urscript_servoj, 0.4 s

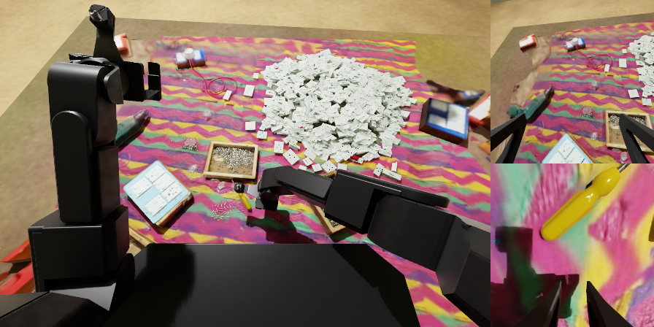R joints -33 8 76 -47 -23 26 51, 470 -41 32, 1 2 -100, 98 -19 1, 26. L joints 17 -11 1 112 4 -1 -73, 604 266 446, 83 9 -55, 1 -99 -15, 99. Torso joints 329. Base. Camera 219 24 751, 49 1 -87, 0 -100 -1
servoj([-0.5836, 0.1315, 1.3202, -0.8189, -0.3939, 0.4620, 0.8981]) # right
rq_move(190) # right
servoj([0.3014, -0.1958, 0.0168, 1.9624, 0.0657, -0.0245, -1.2784]) # left
rq_move(1) # left
set_torso([0.329])
set_base([0.000, 0.000, 0.0000])

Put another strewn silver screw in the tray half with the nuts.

servoj([-0.5828, 0.1214, 1.3215, -0.7926, -0.3887, 0.4620, 0.8831]) # right
rq_move(189) # right
rq_move(2) # left
set_base([0.000, 0.000, -0.0003])
